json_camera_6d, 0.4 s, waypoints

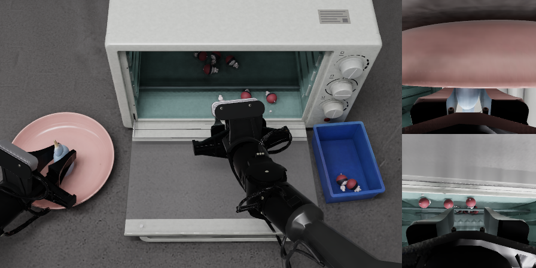R 56 -21 942, -15 -45 88, -98 15 -10, 44. L -248 37 934, 50 -56 66, -85 -47 24, 26. Camera 894, 1 -48 -87
{"right": {"position": [0.056, -0.021, 0.942], "rotation": [0.084, 0.880, 0.467, -0.985, 0.146, -0.097], "gripper": 0.044}, "left": {"position": [-0.248, 0.037, 0.934], "rotation": [-0.180, 0.679, 0.711, -0.847, -0.475, 0.239], "gripper": 0.026}}

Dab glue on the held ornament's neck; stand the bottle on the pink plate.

{"right": {"position": [0.045, -0.053, 0.990], "rotation": [0.072, 0.884, 0.462, -0.985, 0.135, -0.105], "gripper": 0.044}, "left": {"position": [-0.247, 0.033, 0.932], "rotation": [-0.177, 0.667, 0.724, -0.842, -0.483, 0.240], "gripper": 0.021}}
